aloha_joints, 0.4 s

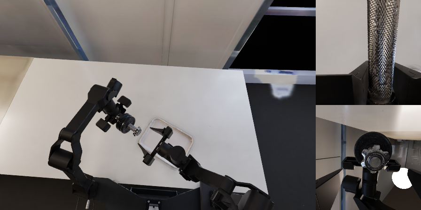R joints 55 91 27 54 -2 176, 237 48 184, 53 83 -16, -85 53 -7, 86. L joints -14 107 94 -79 8 -72, 325 196 143, -7 -12 -99, 85 -53 1, 18. Camera 58 -8 914, 43 2 -90, 7 -100 1
[-0.250, 1.870, 1.637, -1.371, 0.134, -1.258, 0.21, 0.959, 1.583, 0.473, 0.948, -0.043, 3.065, 1.00]

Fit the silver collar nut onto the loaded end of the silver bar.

[-0.252, 1.846, 1.641, -1.371, 0.136, -1.261, 0.00, 0.955, 1.559, 0.458, 0.934, -0.048, 3.063, 1.00]
